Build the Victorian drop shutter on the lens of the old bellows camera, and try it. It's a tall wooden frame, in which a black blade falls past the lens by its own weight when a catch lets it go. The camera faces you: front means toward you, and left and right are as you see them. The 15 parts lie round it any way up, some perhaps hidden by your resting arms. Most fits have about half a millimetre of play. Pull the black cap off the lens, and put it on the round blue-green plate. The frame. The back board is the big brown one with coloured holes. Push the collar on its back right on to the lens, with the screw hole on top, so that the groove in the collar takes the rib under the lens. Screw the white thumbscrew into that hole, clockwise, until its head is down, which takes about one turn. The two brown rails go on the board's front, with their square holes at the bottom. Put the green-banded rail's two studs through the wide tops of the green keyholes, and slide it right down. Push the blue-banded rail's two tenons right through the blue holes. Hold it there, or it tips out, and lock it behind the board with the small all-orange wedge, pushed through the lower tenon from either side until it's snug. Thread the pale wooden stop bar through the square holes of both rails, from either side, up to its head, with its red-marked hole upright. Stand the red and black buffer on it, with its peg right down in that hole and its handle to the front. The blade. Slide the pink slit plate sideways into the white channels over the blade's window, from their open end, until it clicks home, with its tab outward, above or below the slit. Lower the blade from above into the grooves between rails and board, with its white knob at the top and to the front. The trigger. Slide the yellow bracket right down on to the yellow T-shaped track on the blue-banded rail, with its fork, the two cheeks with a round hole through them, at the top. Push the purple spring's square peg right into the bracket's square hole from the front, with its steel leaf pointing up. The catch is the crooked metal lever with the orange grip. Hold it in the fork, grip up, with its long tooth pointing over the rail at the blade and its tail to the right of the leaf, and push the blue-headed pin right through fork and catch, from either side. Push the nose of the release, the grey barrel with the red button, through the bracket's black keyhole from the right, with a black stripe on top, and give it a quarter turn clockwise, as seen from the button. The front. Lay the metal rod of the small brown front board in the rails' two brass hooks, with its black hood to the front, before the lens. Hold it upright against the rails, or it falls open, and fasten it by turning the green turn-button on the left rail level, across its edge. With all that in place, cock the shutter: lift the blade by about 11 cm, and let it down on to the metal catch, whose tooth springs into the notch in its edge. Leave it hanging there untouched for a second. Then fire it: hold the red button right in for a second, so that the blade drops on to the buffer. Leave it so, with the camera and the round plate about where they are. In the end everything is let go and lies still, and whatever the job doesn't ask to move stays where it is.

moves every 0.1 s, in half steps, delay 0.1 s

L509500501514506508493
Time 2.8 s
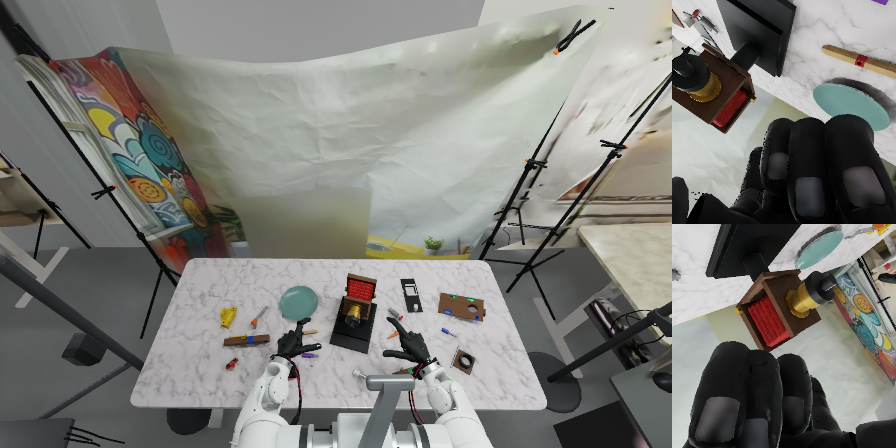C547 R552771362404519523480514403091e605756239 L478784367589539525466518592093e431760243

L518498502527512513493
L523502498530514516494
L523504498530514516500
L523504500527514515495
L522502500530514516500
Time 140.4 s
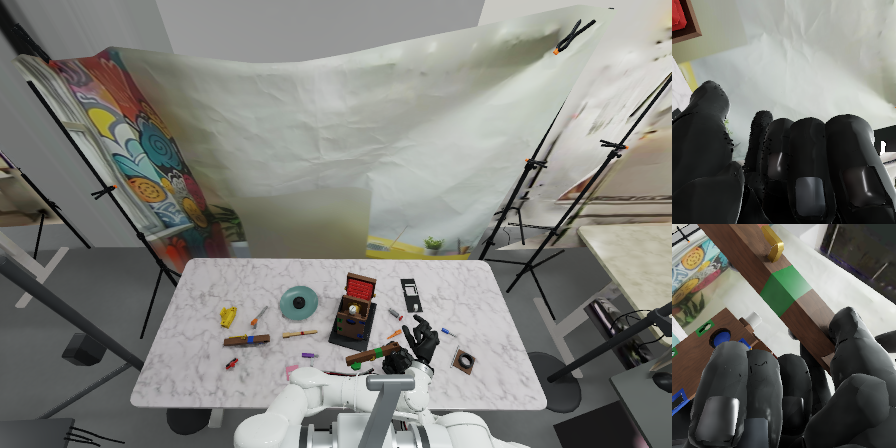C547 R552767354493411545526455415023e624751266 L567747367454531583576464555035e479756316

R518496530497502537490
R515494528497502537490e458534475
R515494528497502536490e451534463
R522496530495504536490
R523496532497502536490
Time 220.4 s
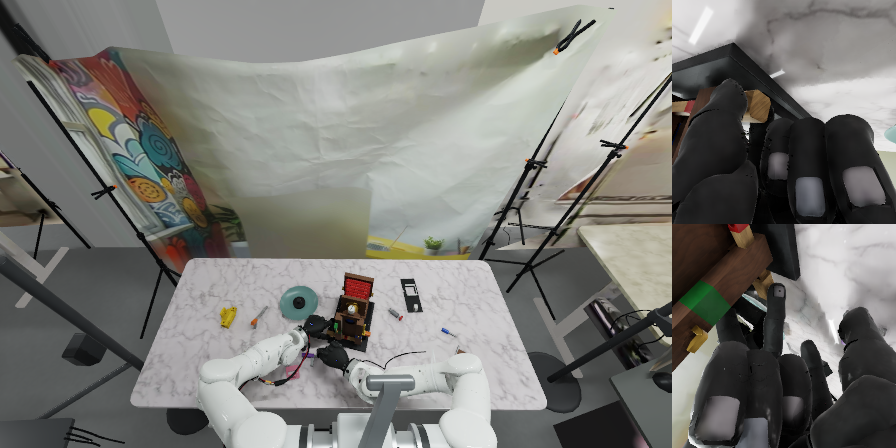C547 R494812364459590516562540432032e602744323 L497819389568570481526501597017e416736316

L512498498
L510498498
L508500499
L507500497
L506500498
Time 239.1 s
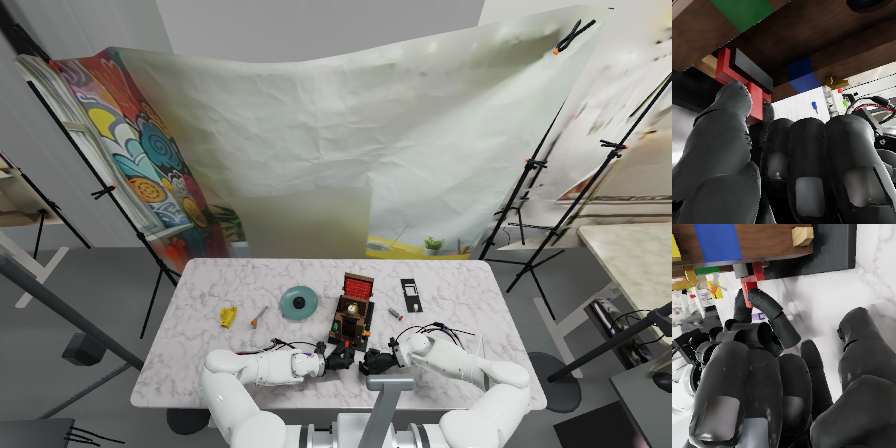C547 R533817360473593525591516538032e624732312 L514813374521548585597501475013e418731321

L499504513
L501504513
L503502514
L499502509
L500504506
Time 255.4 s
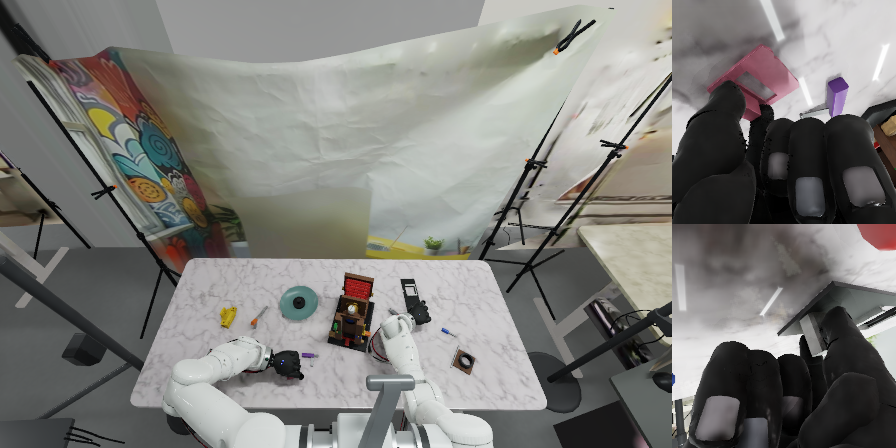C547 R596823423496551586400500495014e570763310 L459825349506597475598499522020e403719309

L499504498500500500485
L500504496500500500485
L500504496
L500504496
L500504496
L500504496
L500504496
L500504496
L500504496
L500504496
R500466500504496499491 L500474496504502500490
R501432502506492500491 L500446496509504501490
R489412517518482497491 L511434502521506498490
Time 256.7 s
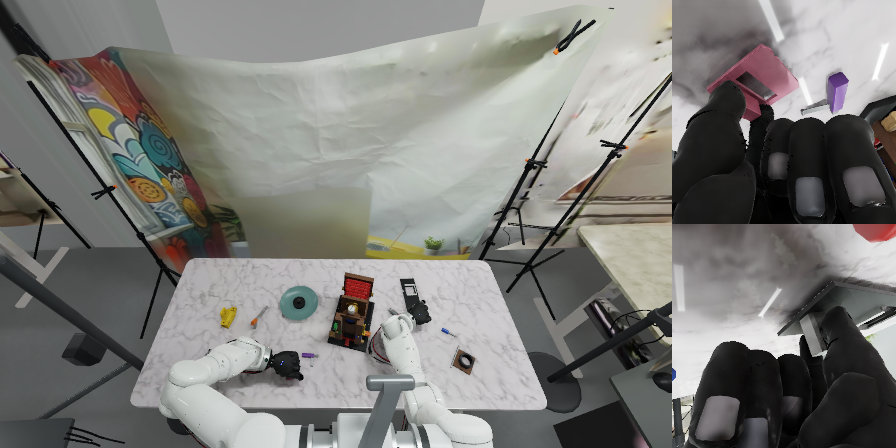C547 R596818422494550586400499493014e572765307 L459820348505597478598499521020e401717306

R474410532526474496491 L523440504531508497490
R464418535524470495491 L530444501535508497490
R467420536524470495491 L535444501537508496490
R465420537524472495491e516502492 L539444502535510495490
R465424537524472495491e514500497 L539446502535510495490
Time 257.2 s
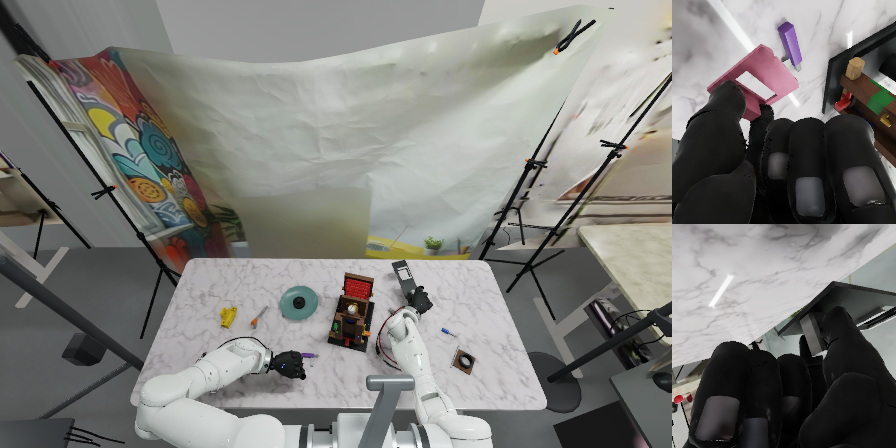C547 R588796431472531591405508468014e581767301 L465806349506599508599493512020e394710295

R468424538525472499491 L538446504535510497490
R470422538525472497491 L537448501535508497490
R466422539524472495491 L539446502536508494490
R464422540524472495491 L539448500535508495490
R465426537524472495491 L537446503535510497490
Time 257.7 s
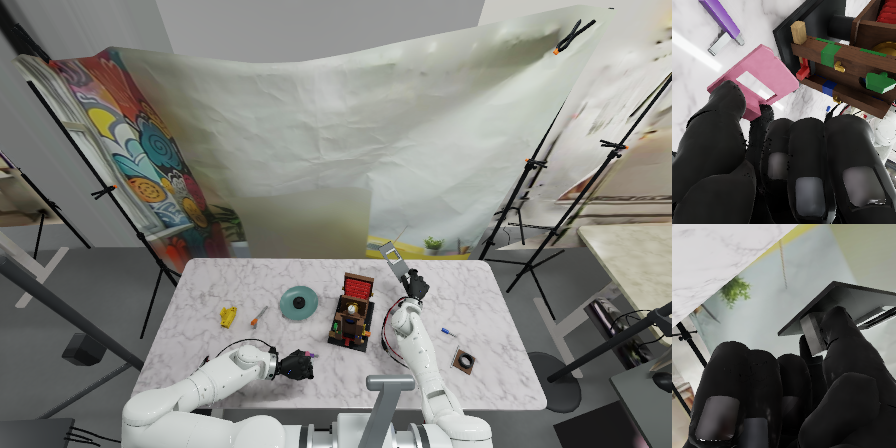C547 R579777441449512585417519448014e586765304 L474794349510591539599488501020e392707286

R466428535522472496491 L537446503535510497490
R467432530516474487491 L537448503535508495490
R463432527514474480491 L539448500535508495490
R460430524513472478491 L537448501535508497490
R460430520513472478491 L537448501535508497490
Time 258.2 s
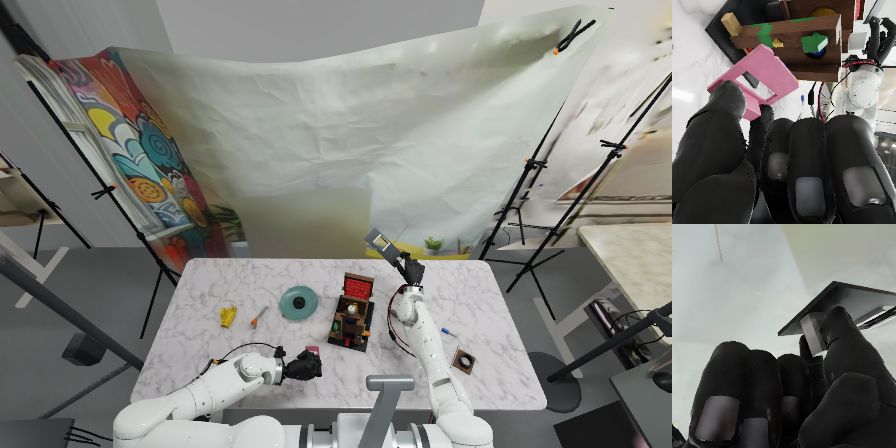C547 R568758448429507570437537432014e591759311 L483781350516574565599488489020e391706281

R459432516513474478491 L537448501533510496490
R456434513513474478491 L537448501533510496490
R453436507513472478491 L536448503535508497490
R455436505513472478491 L537448501535508497490
R452438499511474479491 L537450501535508495490
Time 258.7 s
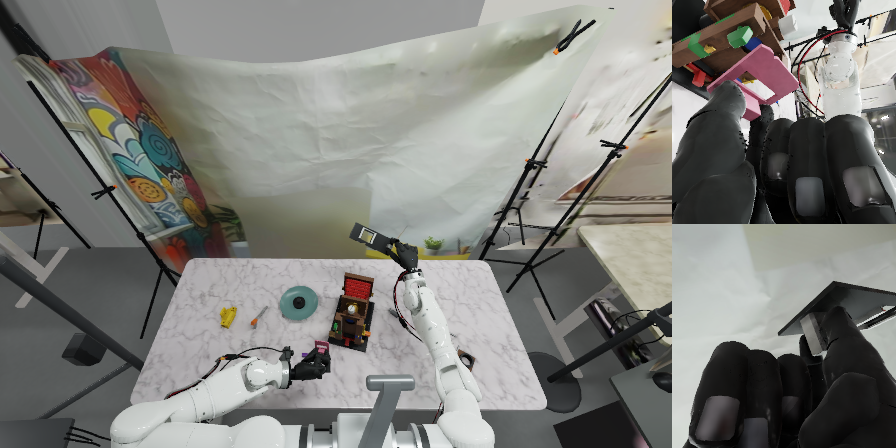C547 R556741450416515551465556425014e596752319 L491768351524549584597492477020e391706281

R451438495511474479491 L539450500535510495490
R448438488513474478491 L538452498533510498490
R447436484513474478491 L537450501533508498490
R448444482512478476491 L523470500520506496490
R452446480512482476491 L510490498
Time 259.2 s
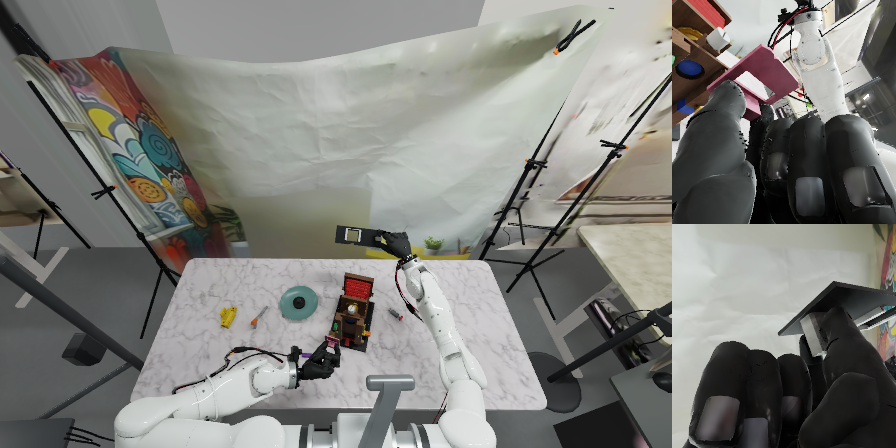C547 R542726447410529533495568427014e599744325 L500757351531524592595497469020e391706283

R464462484508488482491
R462462480507490480491
R456460474507488474491
R463462478507490480491
R463464476509490479491e499486509
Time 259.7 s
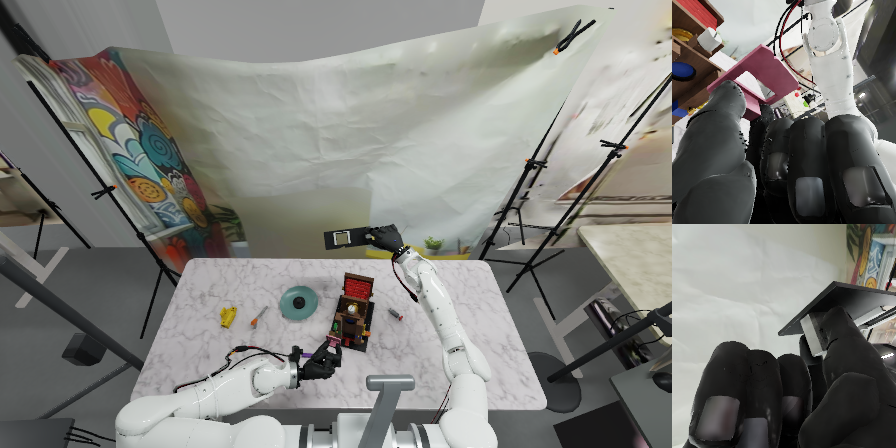C547 R531717442414544526516571432014e601738328 L500757351531524592595497468020e391707284

R456468470509488473491e498482511
R465462477509490484491
R464466473508490482491
R455476466507488474491
R466474473508490482491
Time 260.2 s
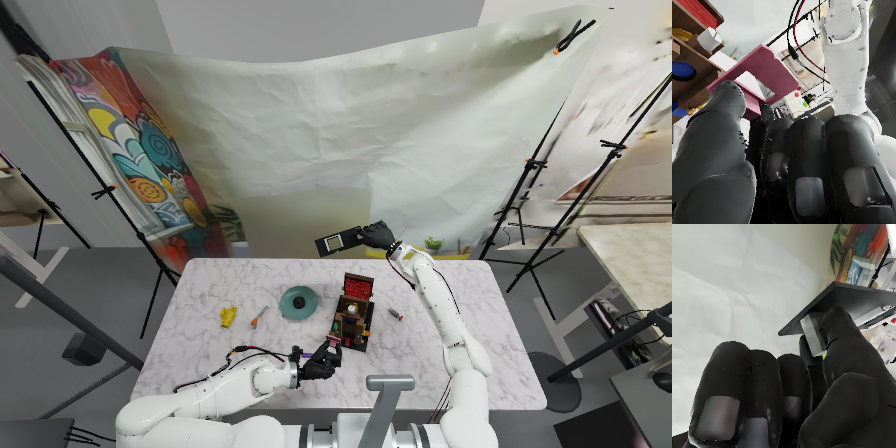C547 R521711434423560521538569438014e601733331 L500757351531524592595497468020e391707284

R469478469507490480491
R461484459508488471491
R466480468508490482491
R470486467508492482491
R463496454509488473491
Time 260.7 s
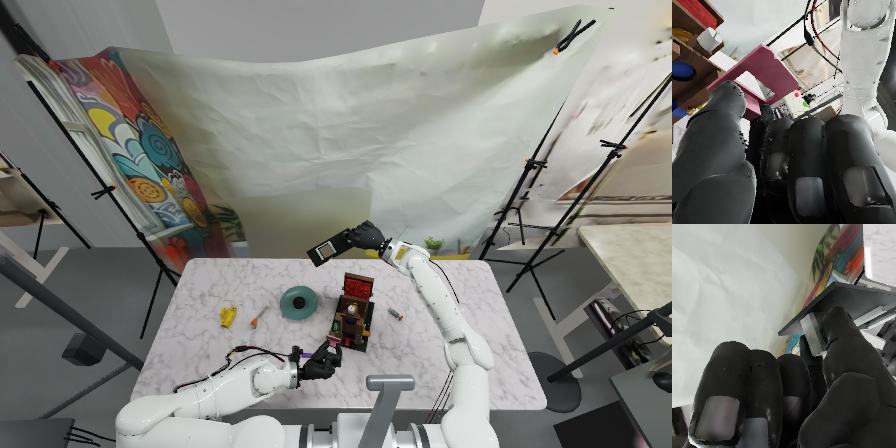C547 R513708426434573519555564446014e601728333 L500757351531523592595497468020e391707284

R470488462508490482491
R477498462508492482491
R472510449509492473491
R471502453507492480491
R475504452510494481491
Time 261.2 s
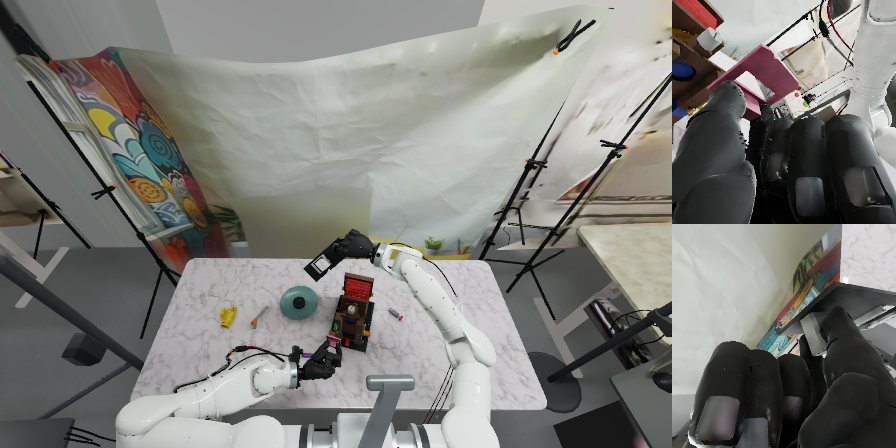C547 R505708415448583519571555456014e602725334 L500757351531523592595497468020e391707284

R478514444511496474491
R479510450509496479491
R485510450511496479491
R488518442514496471491
R488512453512494480491
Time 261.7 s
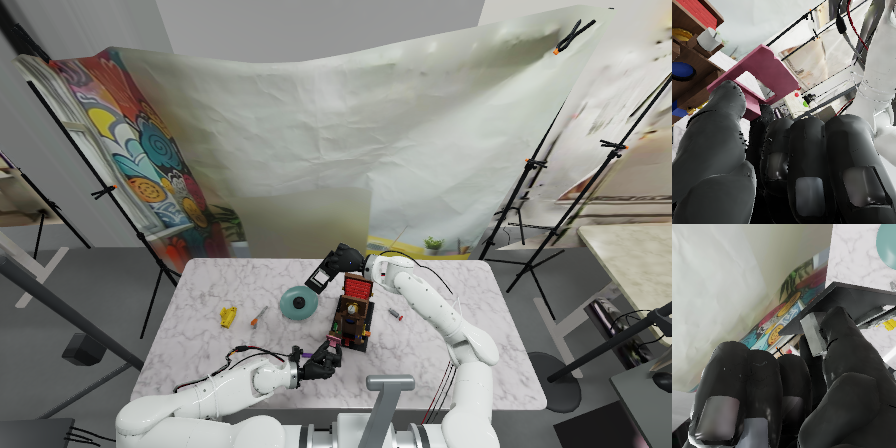C547 R501712402467591526583541462014e603724334 L500757351531523592595497468020e391707284

R495514453510496481491e504502499
R506524444513498472491
R499514453510496481491
R509516456510496481491
R523526448511496474491
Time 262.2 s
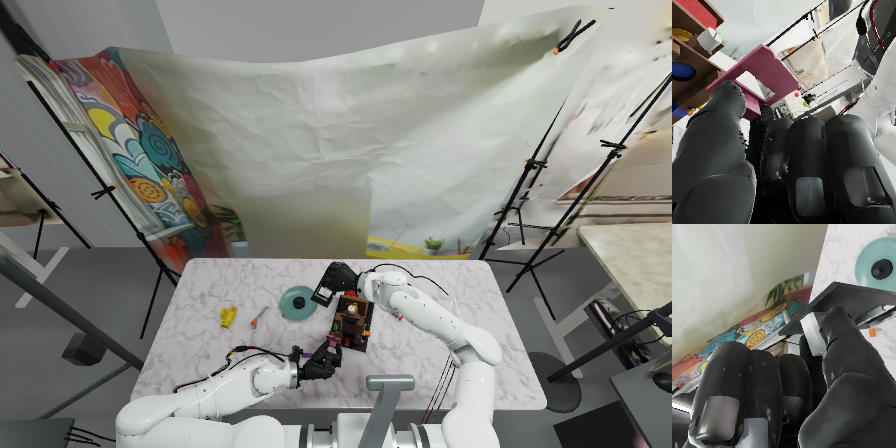C547 R502716390483592534590528468014e605723334 L500757351531523592595497468020e391707284

R514520454509494479491
R520520458509496479491
R531526454511498474491
R524522456509496479491
R521522466510494481491
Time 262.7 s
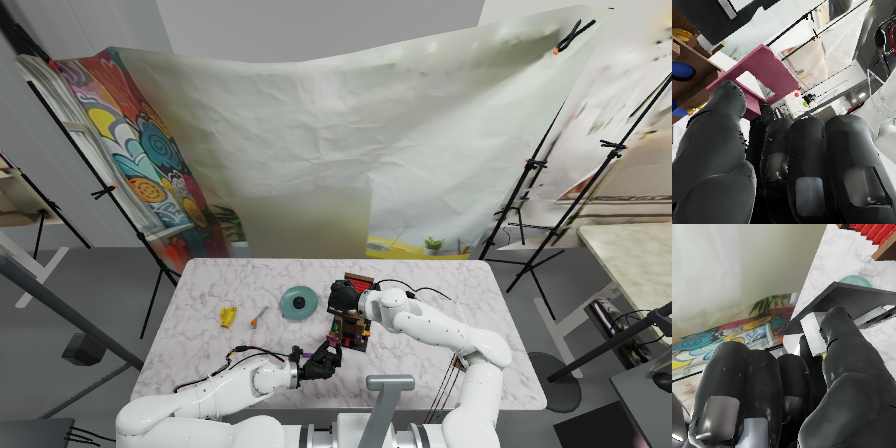C547 R508722379501591542596512473014e610720331 L500757351531523592595497468020e391707284

R524524474509496479491
R521522477508498482491e519474495
R513514484506498487491e518472495
R508512499503498492491
R506512510
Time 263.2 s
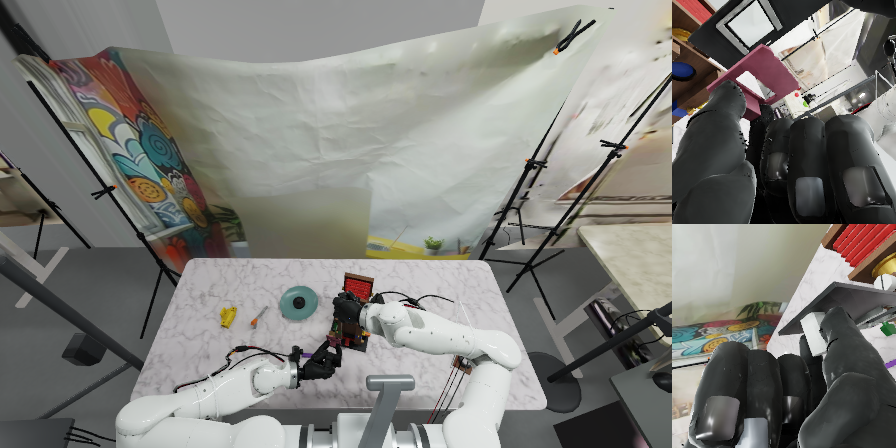C547 R512727374512587548597500476014e614716330 L500757351531523592595497468020e391707284

R508512514501500497491
R508514514e507486497
R505512513499502498491e508480499
R506510515500502496491
R505510513
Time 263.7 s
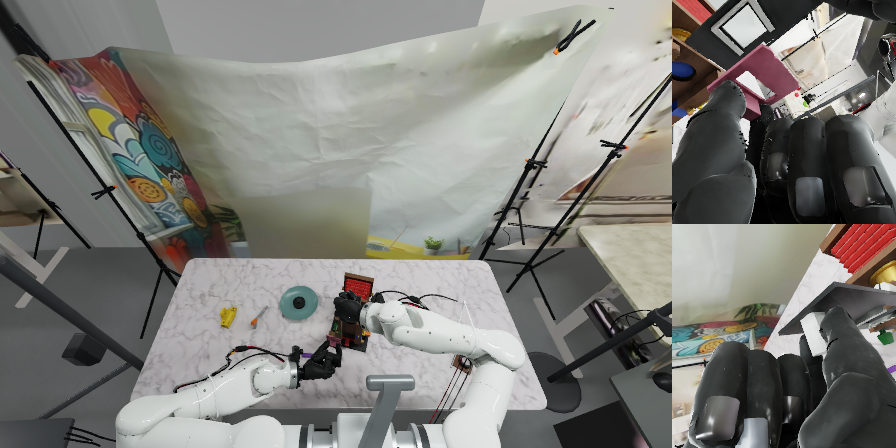C547 R513729377514586549597498475014e615715329 L500757351531523592595497468020e391707284

R503506507
R501504504
R503502503
hold
hold
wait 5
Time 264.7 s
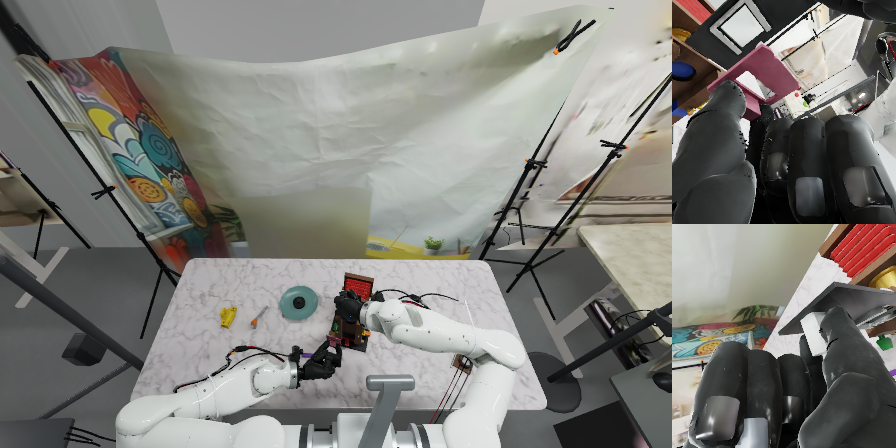C547 R514730378514586549597498475014e615715329 L500757351531523592595497468020e391707284

R500504504
R501508508501498502491
R501512508
R503512507
R500510504e507488497
R501508502e507484497
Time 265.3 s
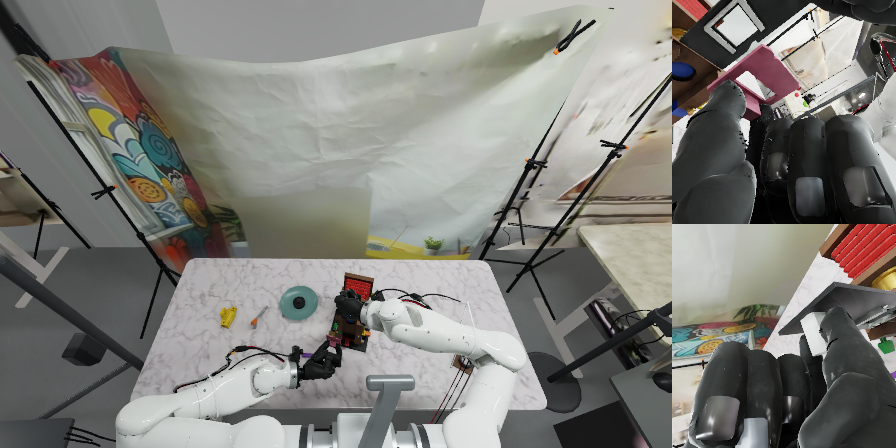C547 R514733380513586549597499476014e616716328 L500757351531523592595497468020e391707284

R501506502
R500504500
R500504500
R500504500
R500506500
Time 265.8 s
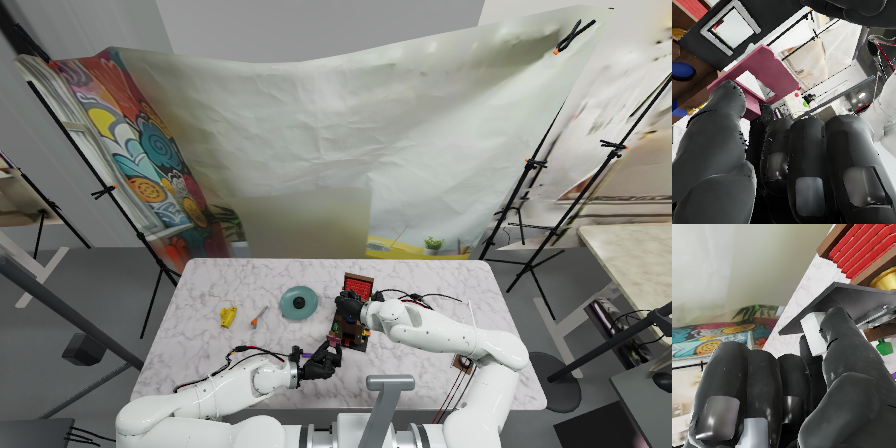C547 R514734380513586549597499476013e617714328 L500757351531523592595497468020e391707284

R500506500
R500506500e506490498
R500506500e506488498
R500508500
R500512500
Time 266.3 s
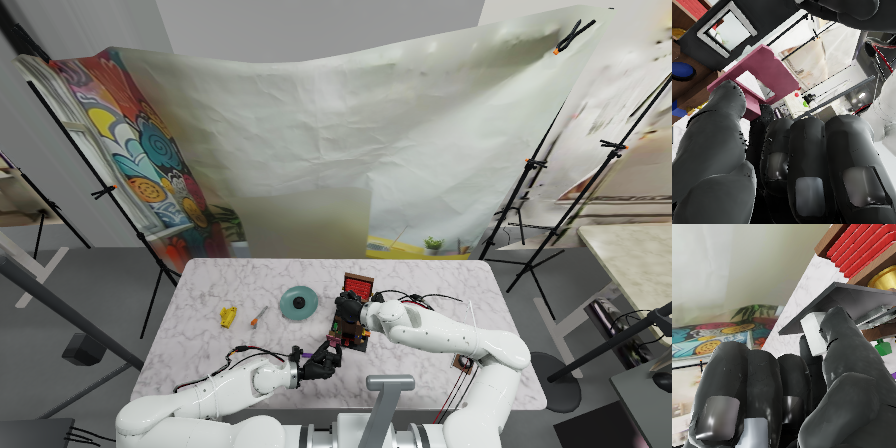C547 R514735380513586549597499476013e618713328 L500757351531523592595497468020e391707284

R500514500
R500514500
R500514500
R499514498
R499510498
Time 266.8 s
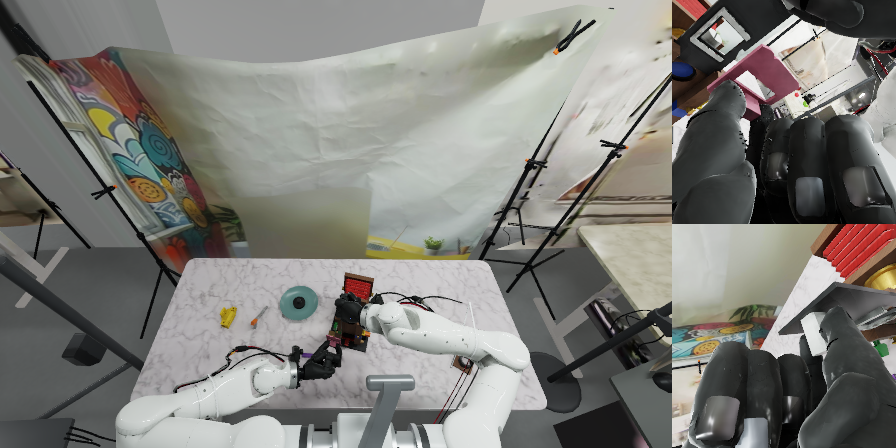C547 R514739381513586549597499476013e618715327 L500757351531523592595497468020e391707284

R499506498
hold
hold
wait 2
L524510512498498501490
L549520526499496503490
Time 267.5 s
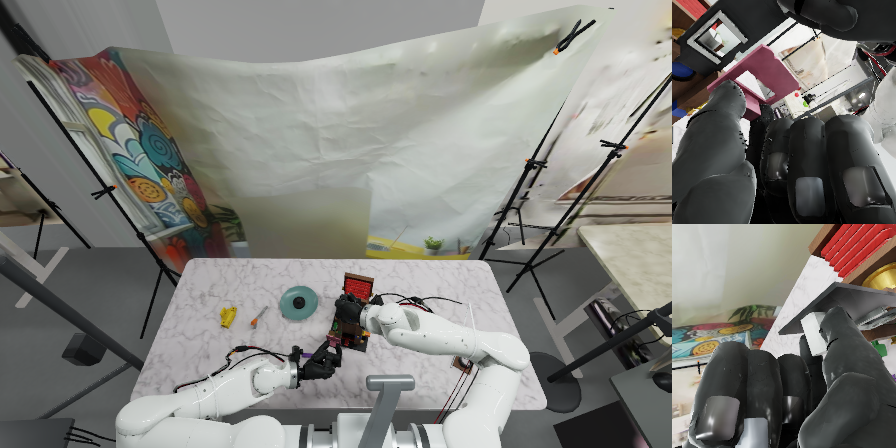C547 R514740381513586549597499476013e618715327 L501758352530524592595497469020e392707287

L550520524
L548520524501498502490
L555522530501496502490
L550520524
L549520526499496503490
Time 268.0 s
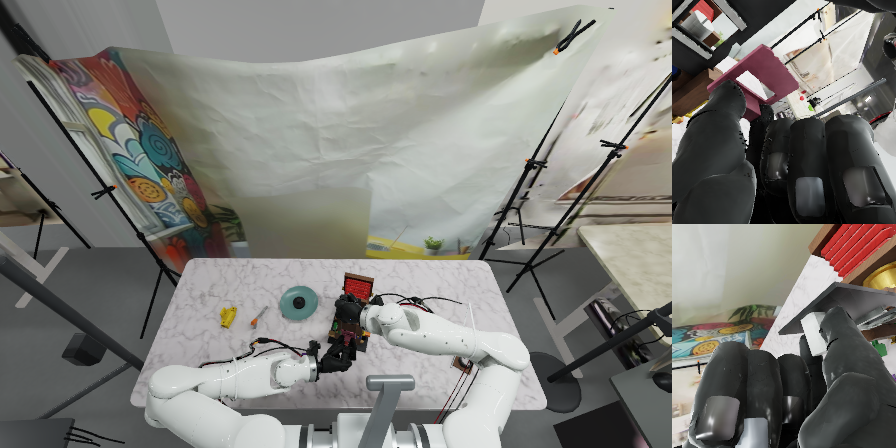C547 R514740381513586549597499476013e618715327 L515763359528524593596498471020e400712305

L551524532
L549518526
L533516530501496502490
L524510534
L518508530
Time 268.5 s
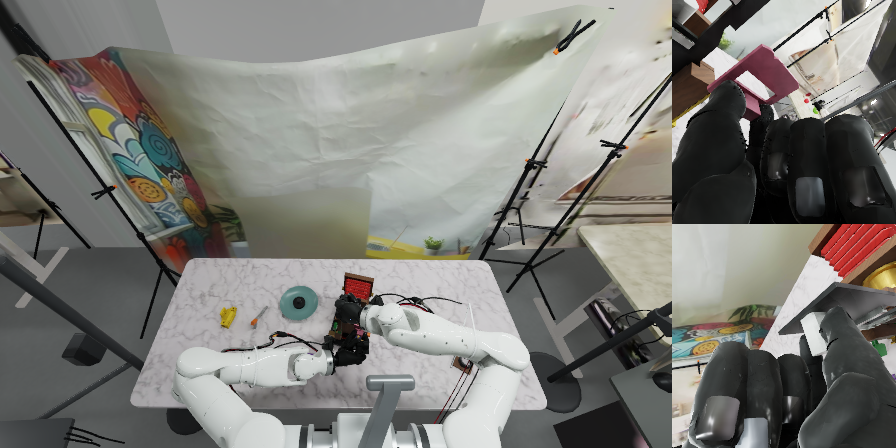C547 R514740381513586549597499476013e618715327 L526767366525525594597499475020e408716317

L514506525
L512506519501498502490
L509504512
L502502512
L499502513
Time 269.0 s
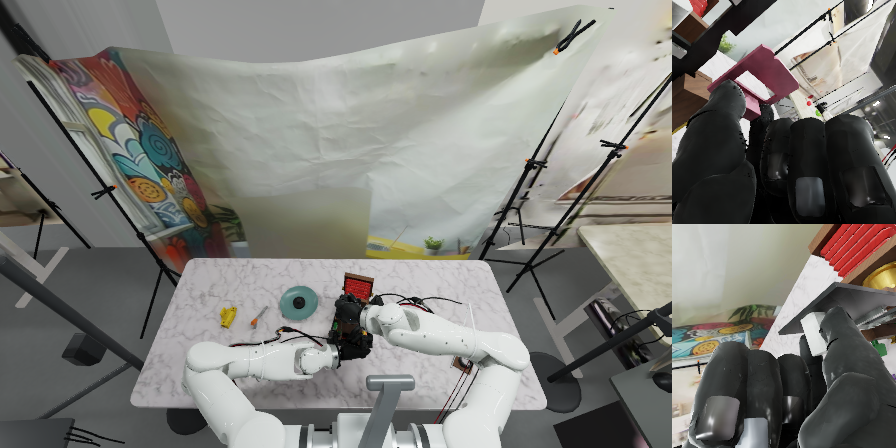C547 R514740381513586549597499476013e618715327 L528768371523525594597500476020e412717321

L499500515
L499500515e505490509
L499498515
L499500509
hold
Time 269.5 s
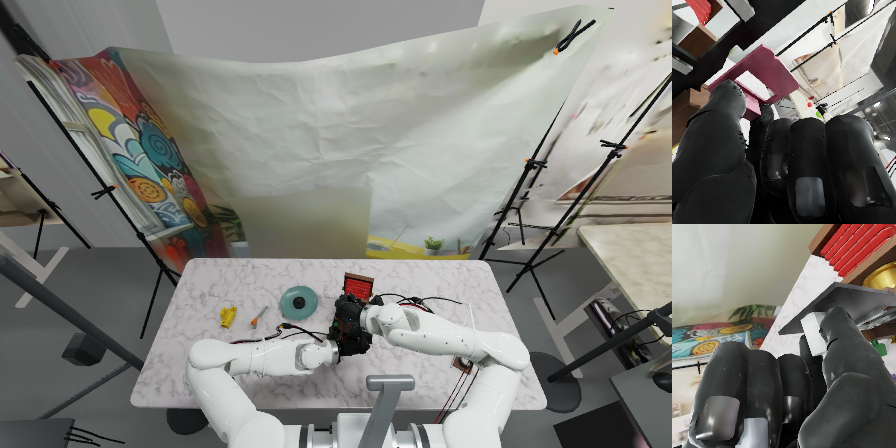C547 R514740381513586549597499476013e618715327 L528768374523525594597500476020e413717322

hold
hold
L498500505
L498500511
L497500510499498498490
L498498511
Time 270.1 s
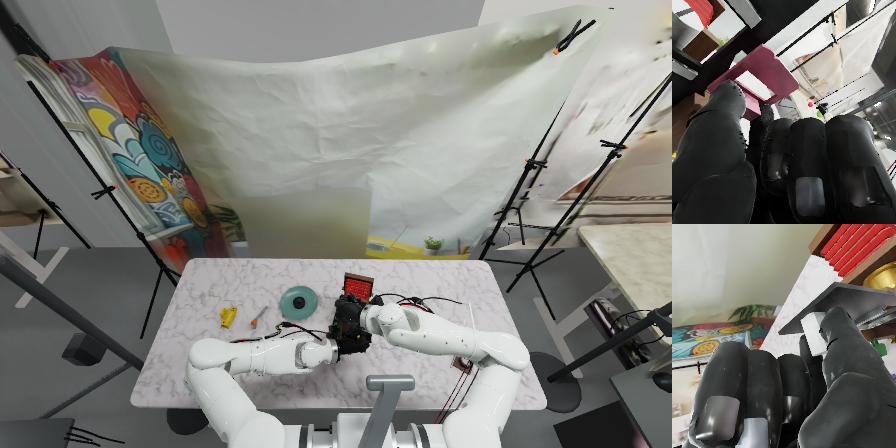C547 R514740381513586549597499476013e618715327 L528768376523525594597500476020e413716322

L499498513
L499500509
L500500504
L500498504
L500498504
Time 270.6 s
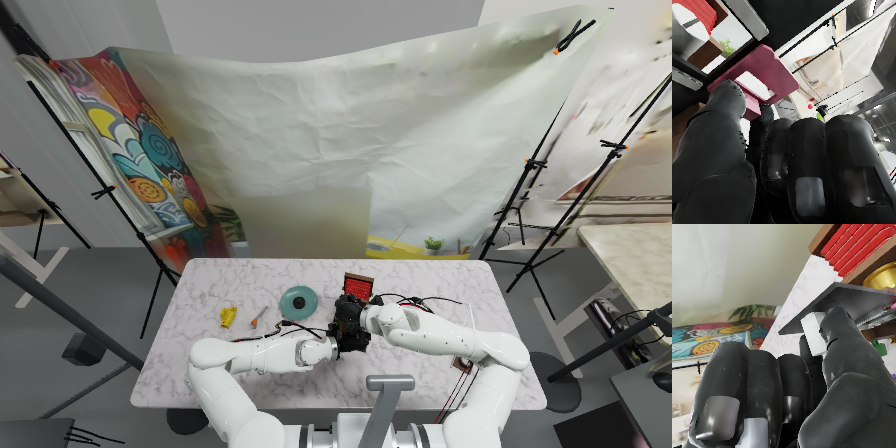C547 R514740381513586549597499476013e618715327 L527768377523525594597499477020e413716323

L500498504
L497498503
L495498504
L493498505
L493498505
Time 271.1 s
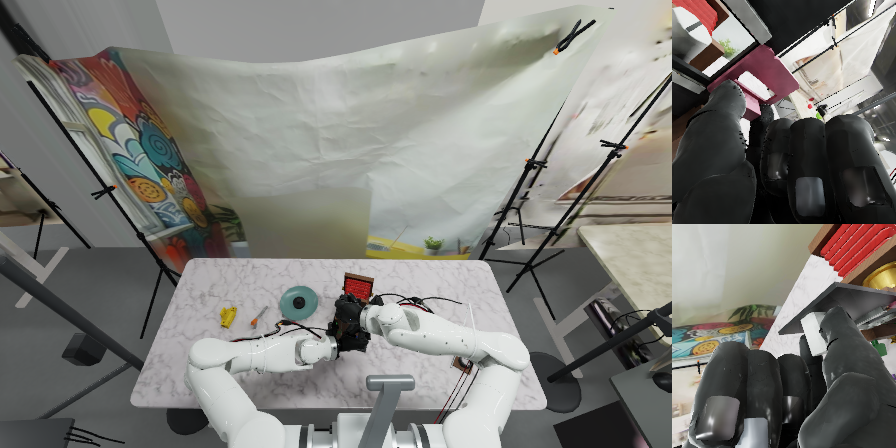C547 R514740381513586549597499476013e618715327 L527768378523525594597499476020e413716322

L493498503
L491498504
L491500504
L493500503
L494500502
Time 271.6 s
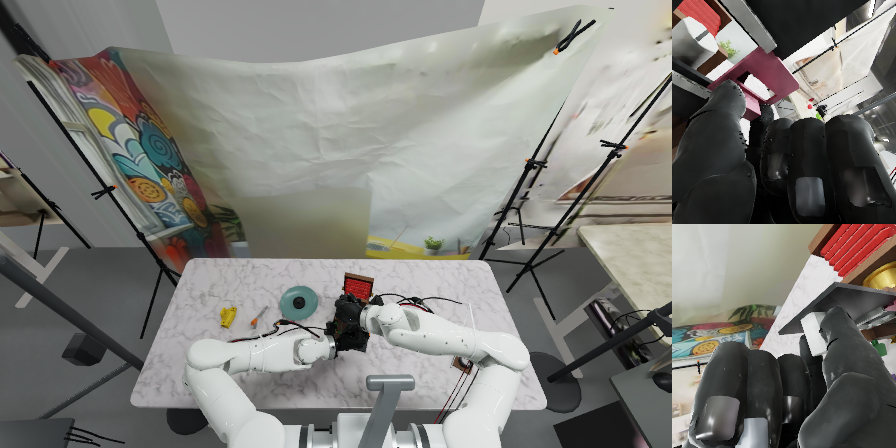C547 R514740381513586549597499476013e618715327 L525768378523525594597499476020e412716322

L494500502
L494500502
L494500502
L496500501
hold
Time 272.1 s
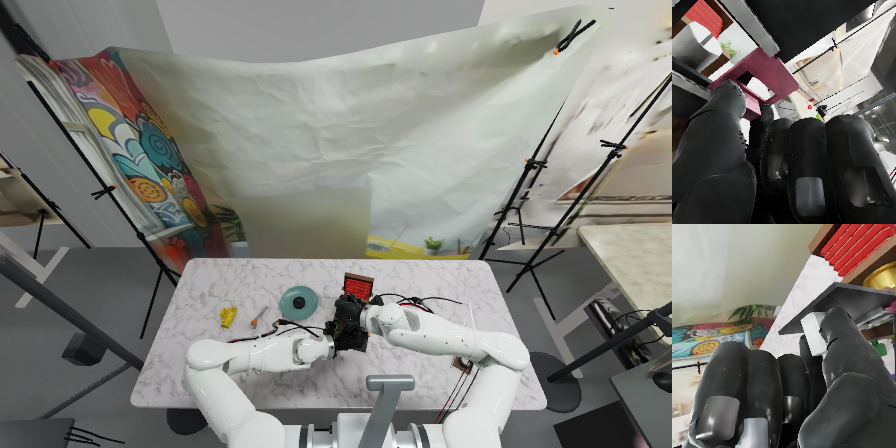C547 R514740381513586549597499476013e618715327 L524768379523525594597499476020e411716321

L496500501
L496500501
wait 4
L493500503
L486500503
L482500505
L482500505
L483500507
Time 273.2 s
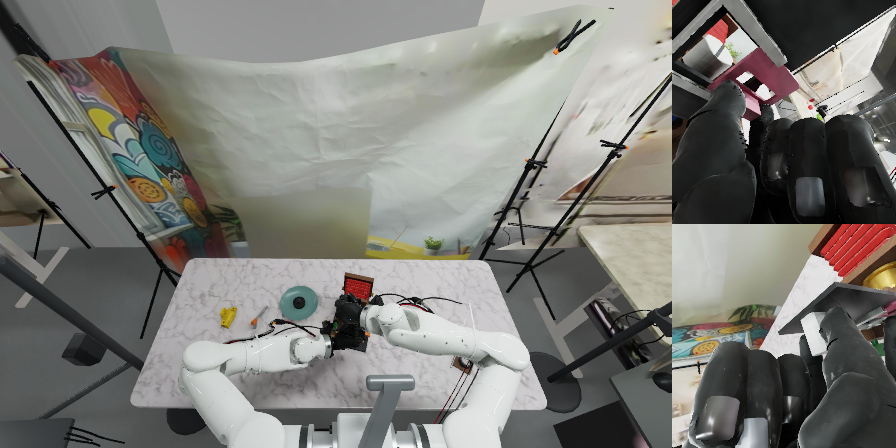C547 R514740381513586549597499476013e618715327 L521768380523525594597499476020e410715320

L483502507
L483502507
L484502504
L491502504
L491502504
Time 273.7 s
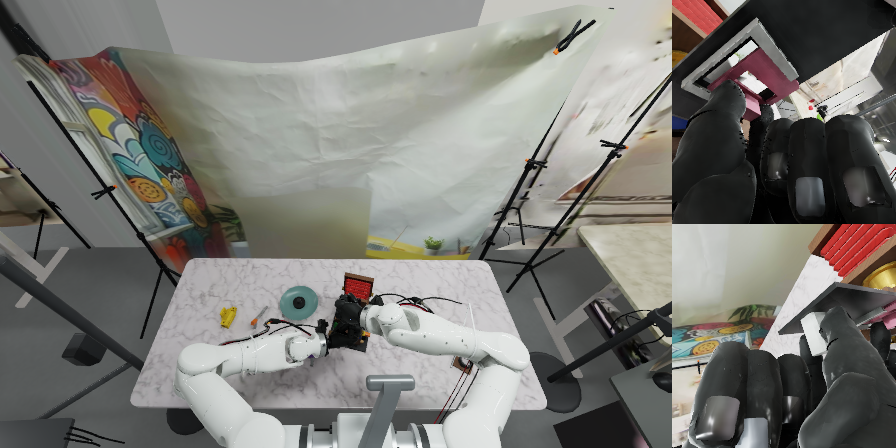C547 R514740381513586549597499476013e618715327 L518768381523525594597499476020e408714318

L488502502
L488502502
L493500503
L493500503
L492502501
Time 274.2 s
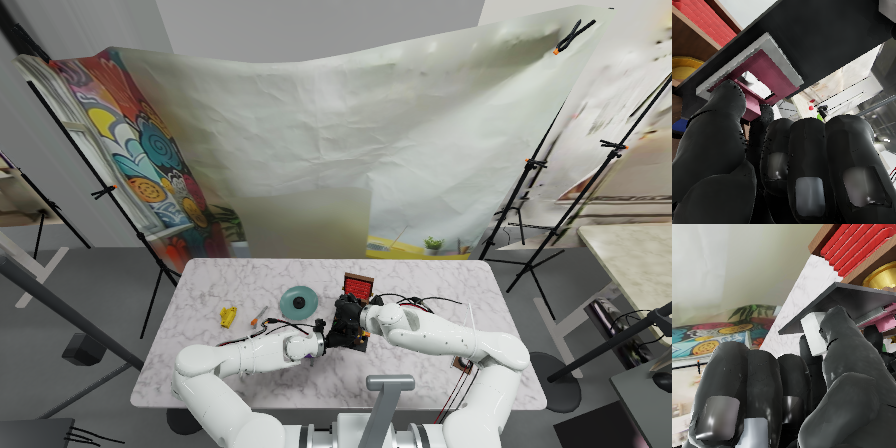C547 R514740381513586549597499476013e618715327 L515768381523525594597499476020e407714317

L492502501
L493502503
L494502502
L494502502
L494502502
L495502504
L495502504
L494502502
L494502502
L494502502500498500514
L494502502500498500513
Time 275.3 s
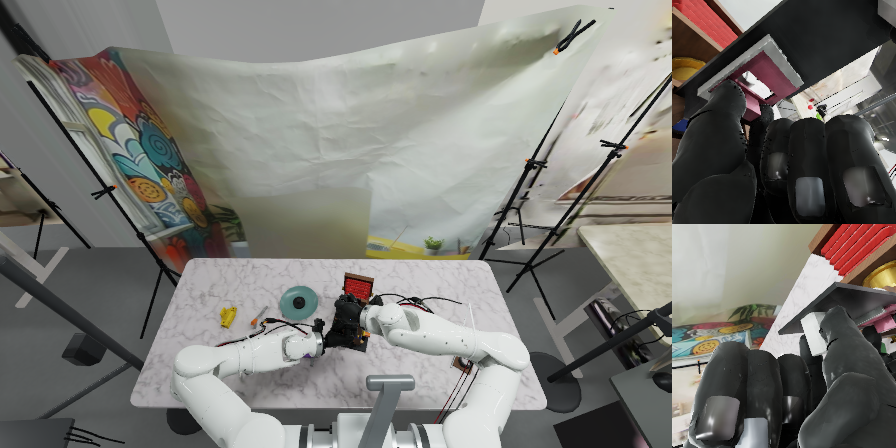C547 R514740380513586549597499476013e618715327 L515768381524525594597499476019e407714316

L494502502500498500508
L497504503
L499504503
L499502503
L498502501
L498504501
L499504503
L499504503
L498504501
L498502501
L498502501
L498504501
L499502503
L499502503
L498504501
L498504501
L499502503
L499502503
L498504501
L498504501
L499502503
L499502503
L498502501
L498504501
L499504503
L499502503
L498502501
L498502501
L499502503
L490496474
L483488446
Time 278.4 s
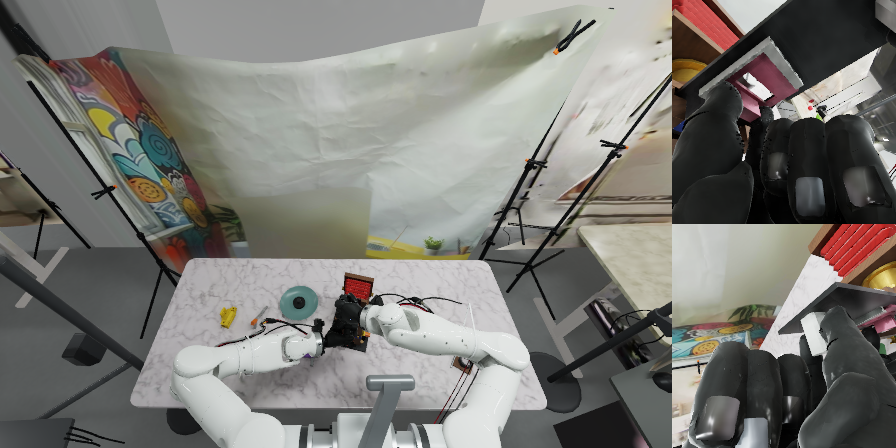C547 R514740380513586549597499476013e618715327 L514768380523524594597499477025e405713314

L466480445
L454472458
L452472471
L450472481
L443470490
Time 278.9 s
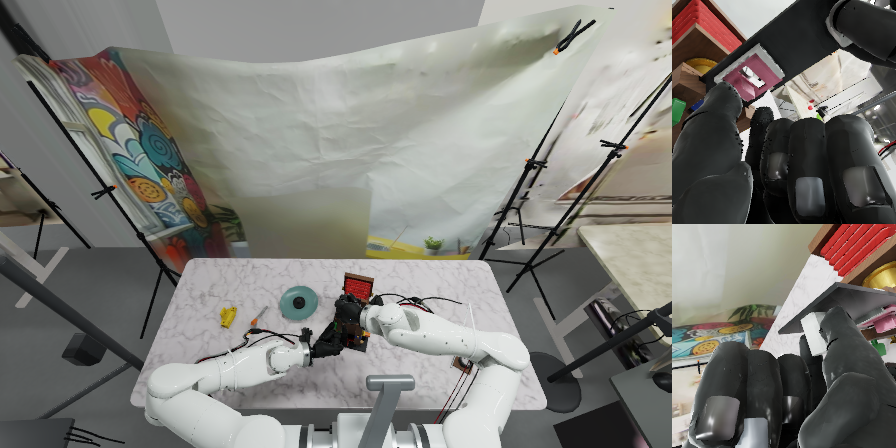C547 R514740380513586549597499476013e618715327 L502762370523525594597499477025e396709300

L438470496
L438470496
L437470497
L442472499
L464480501
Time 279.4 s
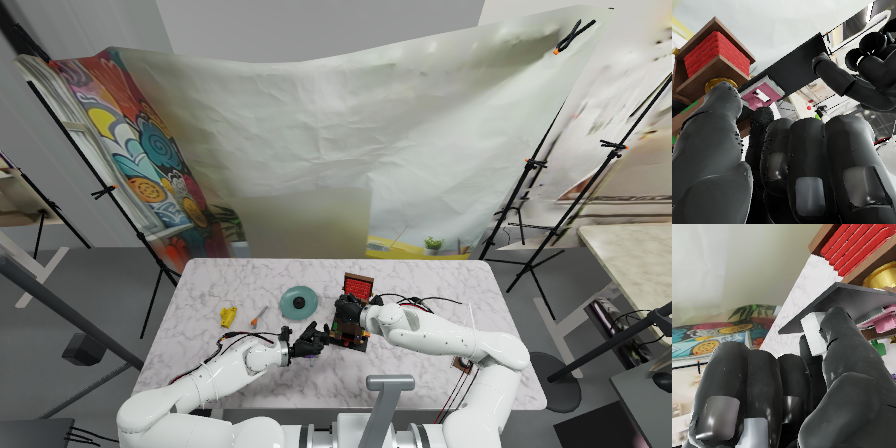C547 R514740380513586549597499476013e618715327 L486756369523525594597499477025e391705285

L471484503
L472484500
L471484503
L477486500
L481488501
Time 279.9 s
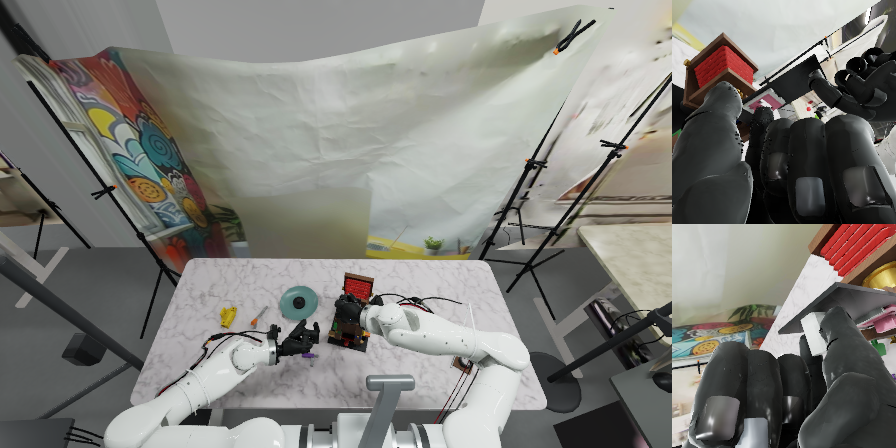C547 R514740380513586549597499476013e618715327 L478753369523525594597499477025e390704277

L486490501
L487490501
L487492501
L487492501
L488492502
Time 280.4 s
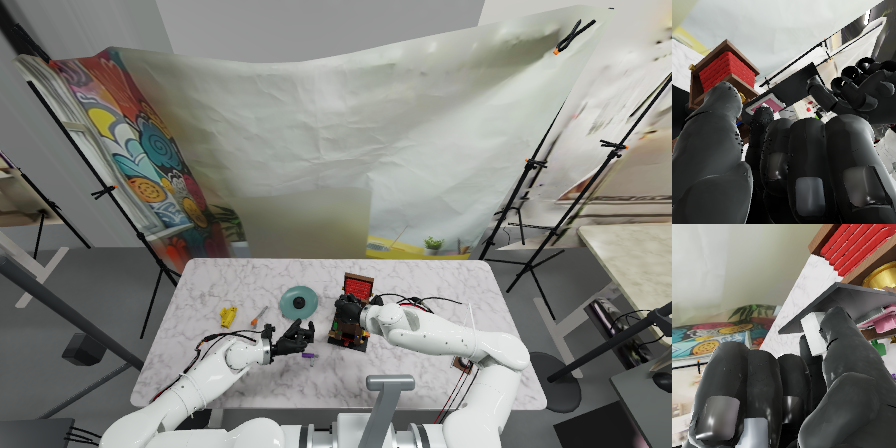C547 R514740380513586549597499476013e618715327 L474751369523525594597499477025e390704274

L494494502
L500496500
L502496499
L502496499
L502496499
L502496499
L503496501
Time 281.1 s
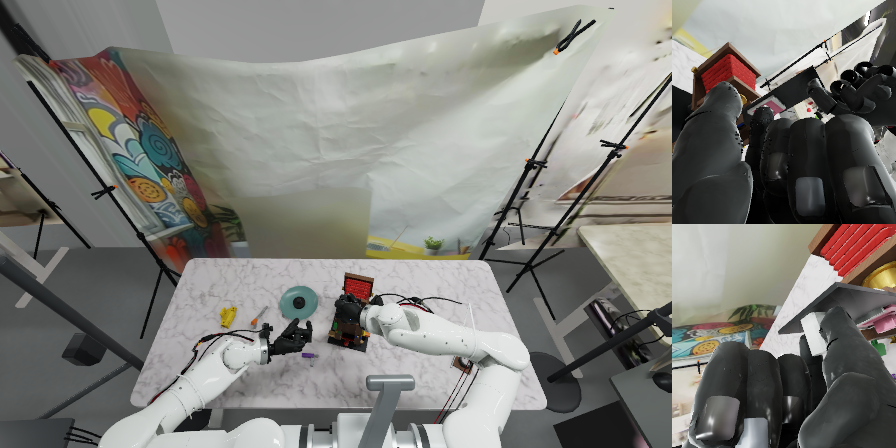C547 R514740380513586549597499476013e618715327 L473751369522525594597499477025e390704273

hold
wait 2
R500506500
R500512500501500502491
R500516500
R502514499
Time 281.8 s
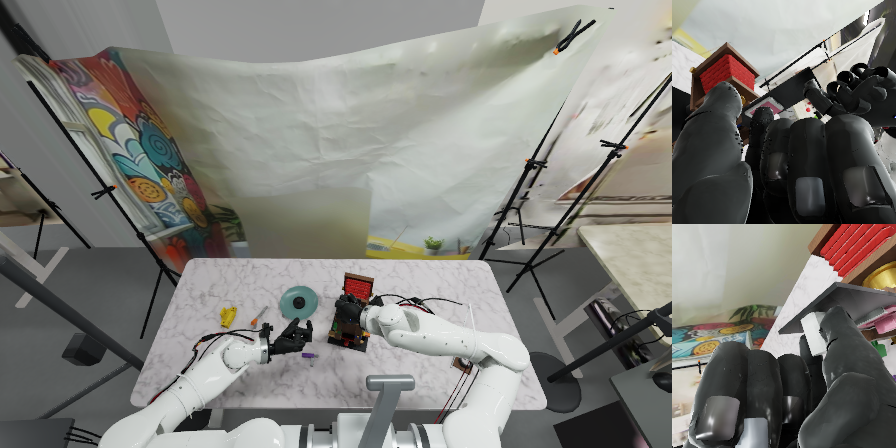C547 R514741381513586550597500476013e618716327 L474750369523525594597499477025e390704274

R499514498
R499516498
R499518498
R499518498
R499512498
